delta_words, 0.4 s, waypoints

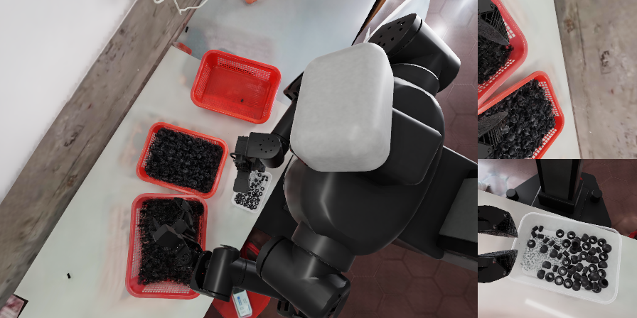R 71 1046 82, 23 96 -16, -95 26 16, 17. L -268 903 -58, -57 58 59, 72 1 69, 92. Camera 1123, 0 99 12, 100 0 0

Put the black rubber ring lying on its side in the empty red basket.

R right 4 down 6 near 12 tipaway 1 cw 4 tipright 1 open 2
